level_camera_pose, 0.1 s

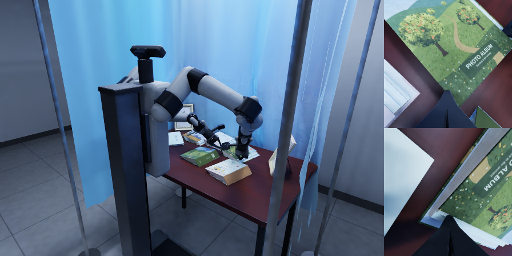R 272 604 1157, 5 92 39, 17 -40 90, 0. L 173 585 1266, 70 70 -16, -7 -16 -99, 0. Camera 626, 0 34 94, 100 0 0
R568651539505592539517460590000 L543646566570570484493484401000

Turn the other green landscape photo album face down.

R565653538503592538516462591000 L542647566569570484493483402000
